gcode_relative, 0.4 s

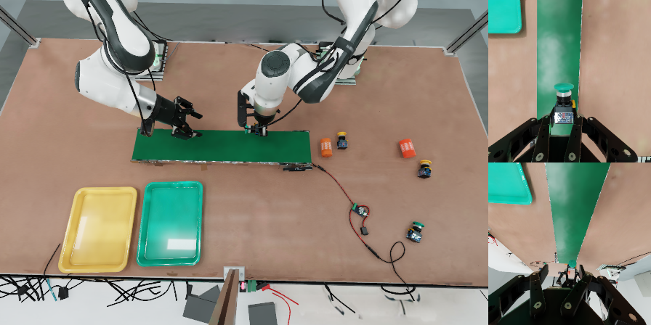R 478 -132 264, -2 69 -73, -100 -7 -4, 71. L 442 89 177, -2 -3 -100, -100 -3 2, 39. Camera 833 27 927, -32 0 -95, -2 100 0

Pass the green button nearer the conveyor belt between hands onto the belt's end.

T1 G91 G1 X-2.0 Y21.5 Z-18.4 A0.6 B0.5 C-1.2 S71.1
T2 G91 G1 X8.3 Y-26.8 Z-0.7 A-0.2 B-0.3 C-0.2 S0.0
